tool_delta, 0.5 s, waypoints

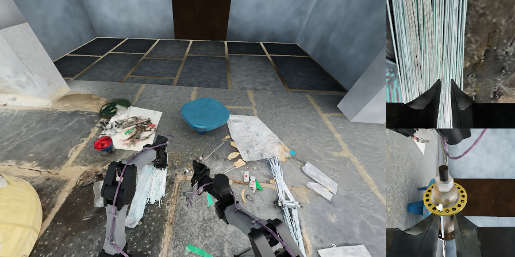R 2 656 406, -74 5 67, -2 -100 5, 17. L -189 853 501, 0 94 33, 100 -2 6, 12. Camera 876, 0 71 70, 100 0 0

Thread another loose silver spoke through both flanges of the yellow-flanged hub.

R500500500500500500483 L497499506501498500488
